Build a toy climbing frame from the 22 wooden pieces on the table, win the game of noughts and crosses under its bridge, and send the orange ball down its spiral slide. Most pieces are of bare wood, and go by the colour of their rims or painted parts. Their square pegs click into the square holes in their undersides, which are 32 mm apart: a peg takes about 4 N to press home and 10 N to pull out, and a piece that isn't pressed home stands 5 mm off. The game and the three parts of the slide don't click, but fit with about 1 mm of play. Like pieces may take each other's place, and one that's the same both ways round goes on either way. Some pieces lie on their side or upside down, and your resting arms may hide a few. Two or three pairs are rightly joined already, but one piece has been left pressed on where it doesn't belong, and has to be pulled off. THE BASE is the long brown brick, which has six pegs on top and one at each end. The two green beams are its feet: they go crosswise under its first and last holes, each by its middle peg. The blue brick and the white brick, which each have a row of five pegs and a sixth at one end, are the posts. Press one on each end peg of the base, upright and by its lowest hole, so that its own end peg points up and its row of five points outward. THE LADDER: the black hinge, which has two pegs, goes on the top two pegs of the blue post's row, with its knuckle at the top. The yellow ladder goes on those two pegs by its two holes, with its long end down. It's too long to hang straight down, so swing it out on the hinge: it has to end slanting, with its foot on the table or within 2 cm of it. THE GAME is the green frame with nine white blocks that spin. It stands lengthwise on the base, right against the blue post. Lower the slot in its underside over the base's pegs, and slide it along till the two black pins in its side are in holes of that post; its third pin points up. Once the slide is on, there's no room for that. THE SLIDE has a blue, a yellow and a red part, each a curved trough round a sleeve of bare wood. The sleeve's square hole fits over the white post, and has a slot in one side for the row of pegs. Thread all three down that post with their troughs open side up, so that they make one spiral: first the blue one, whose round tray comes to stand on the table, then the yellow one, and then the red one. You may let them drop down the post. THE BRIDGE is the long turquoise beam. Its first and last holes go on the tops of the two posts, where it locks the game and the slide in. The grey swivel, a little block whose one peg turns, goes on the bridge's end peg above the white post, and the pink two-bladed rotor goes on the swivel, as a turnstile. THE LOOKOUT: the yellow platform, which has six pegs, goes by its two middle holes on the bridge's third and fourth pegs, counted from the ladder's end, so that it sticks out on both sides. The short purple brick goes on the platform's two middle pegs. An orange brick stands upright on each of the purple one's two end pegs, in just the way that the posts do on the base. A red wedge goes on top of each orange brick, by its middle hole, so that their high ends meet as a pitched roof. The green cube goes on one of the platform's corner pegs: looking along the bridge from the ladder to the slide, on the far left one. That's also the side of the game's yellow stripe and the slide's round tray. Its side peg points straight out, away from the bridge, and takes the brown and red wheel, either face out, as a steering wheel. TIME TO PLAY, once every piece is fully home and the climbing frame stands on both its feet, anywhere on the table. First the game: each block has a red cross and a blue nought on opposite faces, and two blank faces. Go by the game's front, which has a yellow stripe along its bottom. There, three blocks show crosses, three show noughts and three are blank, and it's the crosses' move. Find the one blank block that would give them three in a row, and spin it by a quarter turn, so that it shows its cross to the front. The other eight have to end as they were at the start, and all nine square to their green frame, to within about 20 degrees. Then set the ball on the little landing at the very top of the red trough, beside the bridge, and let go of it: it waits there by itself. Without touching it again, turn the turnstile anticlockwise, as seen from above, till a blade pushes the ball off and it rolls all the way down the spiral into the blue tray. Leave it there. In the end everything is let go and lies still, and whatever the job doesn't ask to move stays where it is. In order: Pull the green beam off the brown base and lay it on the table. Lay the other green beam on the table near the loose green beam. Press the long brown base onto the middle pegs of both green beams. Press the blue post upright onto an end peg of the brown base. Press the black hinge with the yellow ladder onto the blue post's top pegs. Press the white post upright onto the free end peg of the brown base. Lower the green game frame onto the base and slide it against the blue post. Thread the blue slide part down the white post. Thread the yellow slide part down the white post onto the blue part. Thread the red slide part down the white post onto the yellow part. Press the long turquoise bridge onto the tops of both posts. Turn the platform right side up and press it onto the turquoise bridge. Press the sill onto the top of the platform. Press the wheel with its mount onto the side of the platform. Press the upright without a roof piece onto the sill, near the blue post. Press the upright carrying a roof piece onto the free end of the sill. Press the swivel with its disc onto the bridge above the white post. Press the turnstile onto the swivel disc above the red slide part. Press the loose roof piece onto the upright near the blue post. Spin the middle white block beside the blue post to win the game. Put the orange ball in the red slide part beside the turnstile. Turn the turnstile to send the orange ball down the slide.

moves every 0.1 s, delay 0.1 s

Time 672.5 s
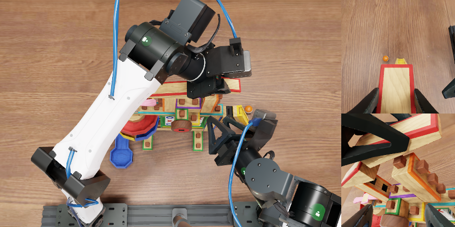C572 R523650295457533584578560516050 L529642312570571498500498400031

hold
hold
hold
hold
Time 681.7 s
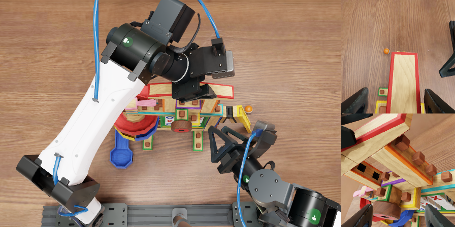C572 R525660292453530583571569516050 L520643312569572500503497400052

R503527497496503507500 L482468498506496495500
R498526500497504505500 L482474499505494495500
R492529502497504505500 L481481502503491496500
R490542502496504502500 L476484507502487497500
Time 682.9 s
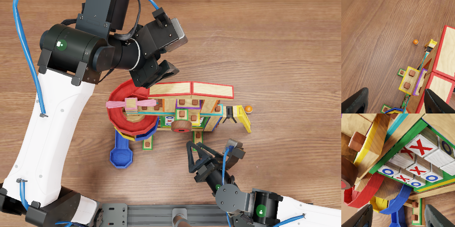C572 R513689289450526582559580511050 L497635322566571526540497408052

R501522498503506499500 L466510508496481503500
R503519498503505498500 L471508506498484503500
R505520506501505495500 L470509506497484503500
R502511513502505498500 L467512505496482503500
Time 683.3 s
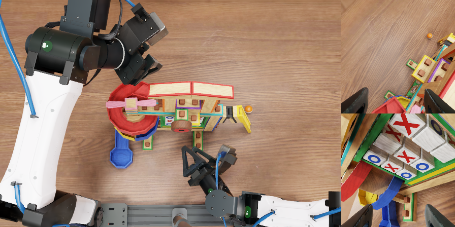C572 R511695287451524584559580511050 L488638326559574533555494417052

R500510512501504497500 L471510504497485503500
R502509508500502495500 L469512503497484503500
R501502505 L466514502497482504500
R500499504 L470512501497484504500
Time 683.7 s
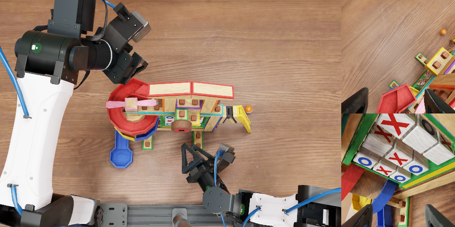C572 R511698290454525585560579509050 L478643328551577538568491427052

R500499503 L469512500497483504500
R500499503 L465515500496482504500
R500499503 L469512499497485504500
R500499502 L468513498497484504500
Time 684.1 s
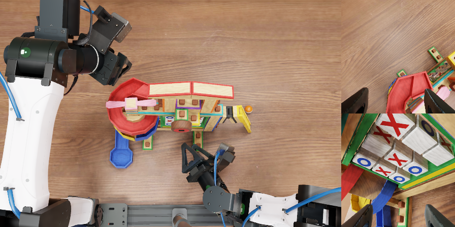C572 R511698290454525585561579510050 L468648329542581541580489440052

R499499501 L465515496496482504500
R498499501 L470513495497484504500
R498498501 L468513494497483504500
R498499500 L465515493497482504500
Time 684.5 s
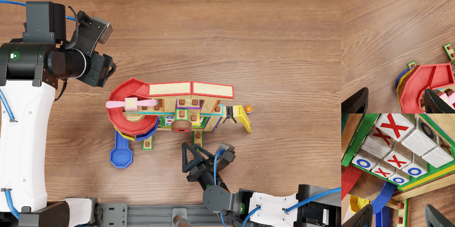C572 R511698290455525586561579510050 L458652329532585542588489455052

R499499500 L470513493497484504500
L469514491497483504500
L466516489496482504500
L470512490497484504500
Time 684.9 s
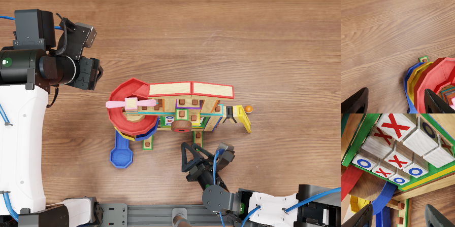C572 R511698291455525586561578510050 L449657327523588542595489471052

L469513489497483505500
L467516486496482505500
L471513487497484504500
L470514485497483505500
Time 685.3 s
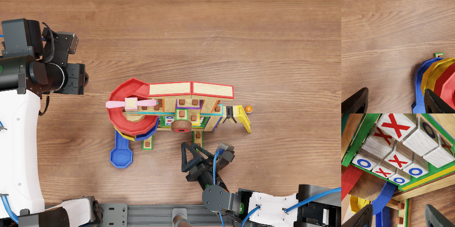C572 R511698291455525586561578510050 L440662325515590541599490486052

L468515483496481505500
L473512484497485505500
L475513484497485505500
L477513483497486504500
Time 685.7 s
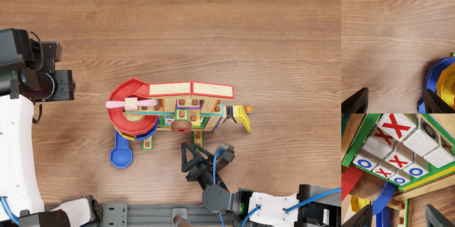C572 R511698291455525586561579510050 L431667320505593537600492505052

L476513482496485504500
L482508488498489504500
L486507489498491504500
L487507488499492504500
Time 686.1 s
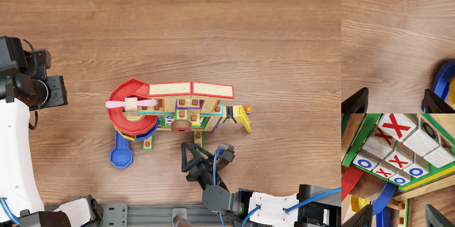C572 R511697291455525586561579510050 L425670316500594533598494518052

L487507488499492504500
L488506489499492503500
L490505490499493503500
L490505490499494503500
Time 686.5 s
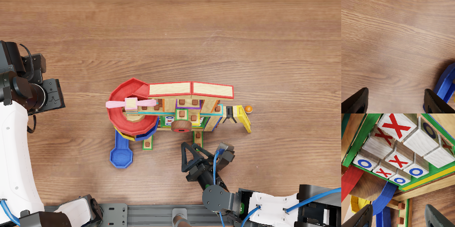C572 R511697291455525586561579510050 L422672314497595531597495524052

L491505490499494504500
L490505490499494504500
L492504492500495504500
L494502494500497503500
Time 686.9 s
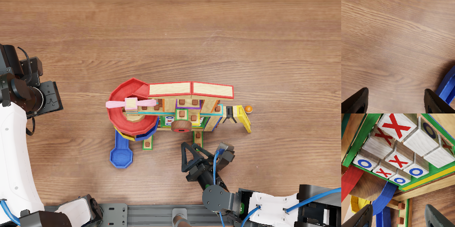C572 R511697291455525586561579510050 L420674312495595529596496529052

L496501495500498503500
L497501495500498503500
L497501495500498503500
L497501495500498503500
L498500496
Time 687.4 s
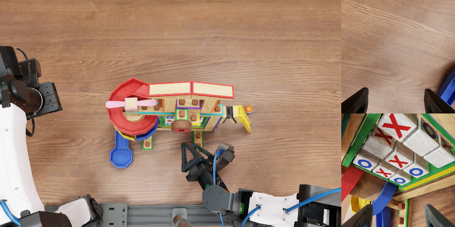C572 R511697291455525586561579510050 L419674312494596529595497531052

L499500498
hold
hold
hold
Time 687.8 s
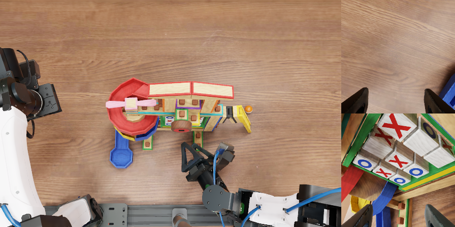C572 R511697291455525586561579510050 L418674311492595529595499532052

hold
hold
R500499504496503500516
R500497507492505500516
R504493510490507502508
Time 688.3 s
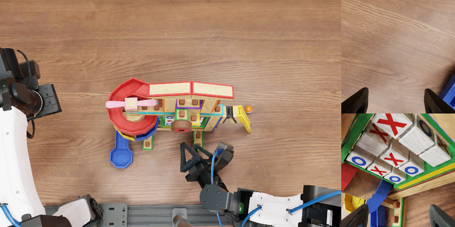C572 R511699291457529585566575507061 L418674311491595529595499532052

R507494509489508502500
R512498507489510498500
R513498507490511495500
R513500505492512492500
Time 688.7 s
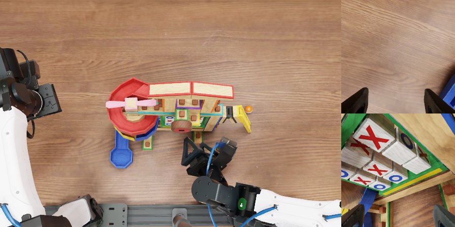C572 R516699293469543585573568492065 L418674311491595529595499532052

R513503503493512489500
R511501502496511486500
R507498501499510484500
R503494503503509484500
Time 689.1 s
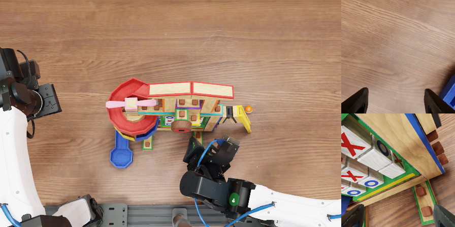C572 R521701293488556582584550478065 L418674311491595529595499532052

R501493503505507483500
R501493504507506482500
R500492504508505481500
R499494507507504488500
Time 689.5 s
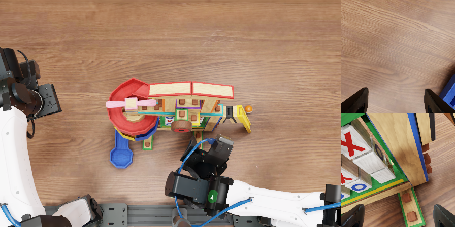C572 R522700293506556582592529473065 L418674311491595529595499532052

R498495510506503495500
R501496511505502498500
R502498512504501497500
R503499512503501496500
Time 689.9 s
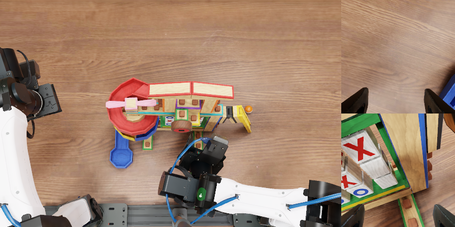C572 R521699295511553584593526472065 L418674311491595529595499532052

R505501512502500494500
R505502509501500494500
R505502505501500494500
R505503502501500494500
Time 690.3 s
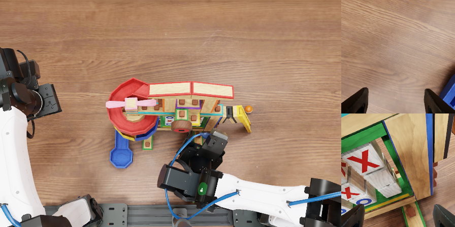C572 R521698298511552585592526472065 L418674311491595529595499532052

R504503502501500495500
R504503502501500495500
R504502502501500496500
R504502502501500497500
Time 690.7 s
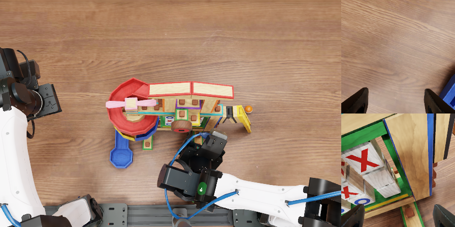C572 R521699298512552585593524472065 L418674311491595529595499532052

R503501502
R503502501
R503502500
R503502499
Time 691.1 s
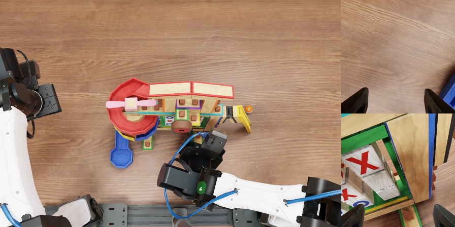C572 R521699299513551585593523473065 L418674311491595529595499532052

R503502499
R502502499
R501501500
R501501500
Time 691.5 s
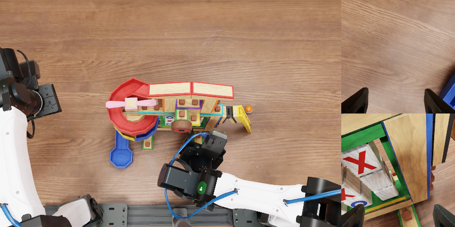C572 R521699299513551585594522473065 L418674311491595529595499532052

hold
hold
hold
hold
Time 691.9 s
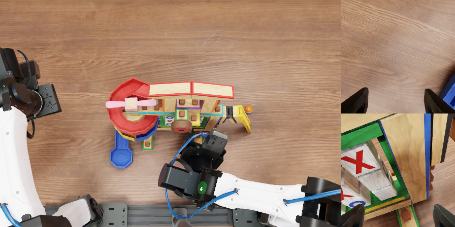C572 R522699299513551585594522472065 L418674311491595529595499532052

R499500503
R499500506
R500500506
R500501506499500499500
R499502506
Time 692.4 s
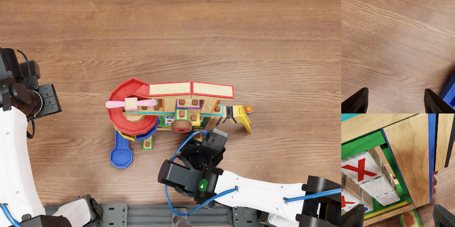C572 R522699301513550586593523472065 L418674311491595529595499532052

R499502505
R498503503
R499504500
R498504499
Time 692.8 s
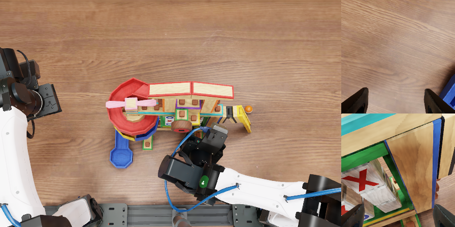C572 R522698302514549586593524471065 L418674311491595529595499532052

R498504499
R498504499
R498503499
hold
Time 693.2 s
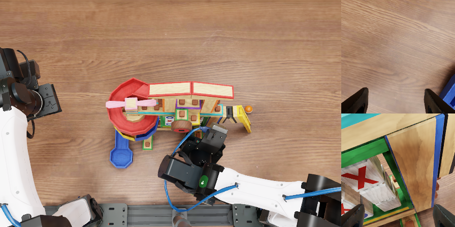C572 R522699302514550585593522472065 L418674311491595529595499532052

hold
hold
hold
hold
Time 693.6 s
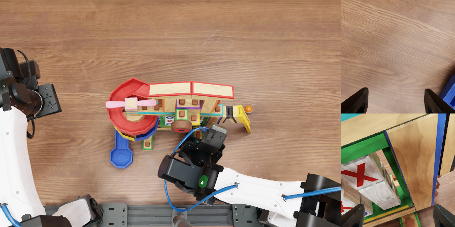C572 R521700302514551585593522472065 L418674311491595529595499532052

R500499502
R500499503
R500499503
R501500502
hold
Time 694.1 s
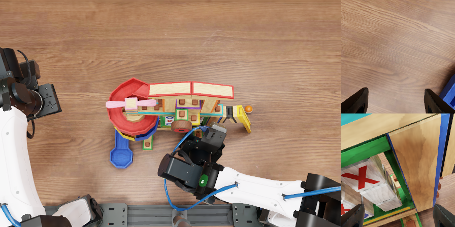C572 R521699303513551585593523472065 L418674311491595529595499532053

R501500501
R501500501
hold
R501500501
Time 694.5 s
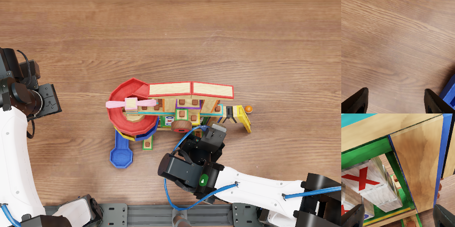C572 R521699303513551585593523472065 L418674311491595529595499532053

hold
R501500501
hold
hold
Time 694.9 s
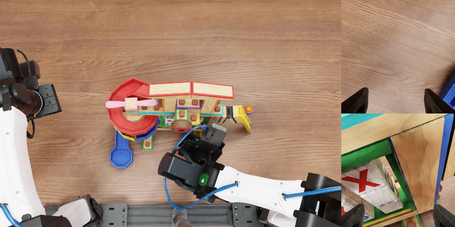C572 R521699303513551585593523472065 L418674311491595529595499532053

R501500501
hold
hold
hold
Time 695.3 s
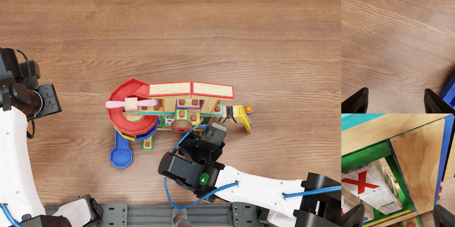C572 R521699304514551585593522472065 L418674311491595529595499532053

hold
R500499501
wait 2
R499499501
R500499501
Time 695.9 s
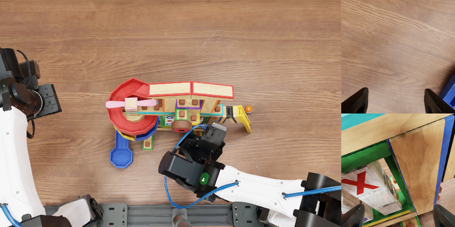C572 R522700304514551585593522472065 L418674311491595529595499532053

hold
R500500501
hold
hold
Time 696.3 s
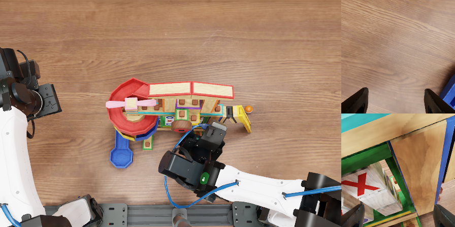C572 R521699304513551585593522472065 L418674311491595529595499532053

R500500501
hold
hold
hold
R500500501
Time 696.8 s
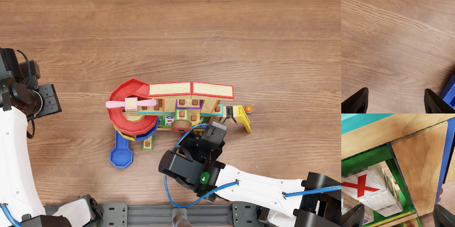C572 R521699304513551585593522472065 L418674311491595529595499532053

hold
hold
hold
hold
